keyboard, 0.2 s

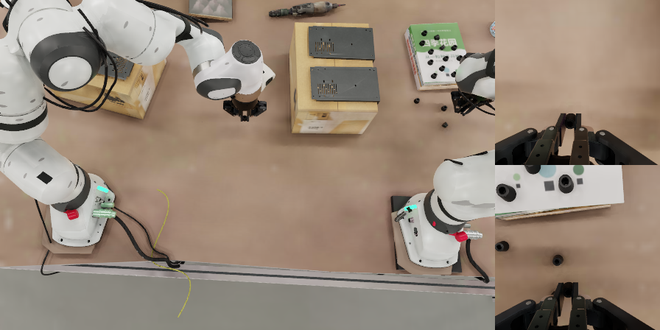R 703 1143 593, 1 100 -1, 100 -1 -2, 15. L 4 1147 560, 0 100 0, 100 0 -2, 16. Camera 1205, 1 94 33, 100 -1 0

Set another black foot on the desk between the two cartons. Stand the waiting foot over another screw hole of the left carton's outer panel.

R> a30 r23 s1 x15 L> a20 r20 w12 x16
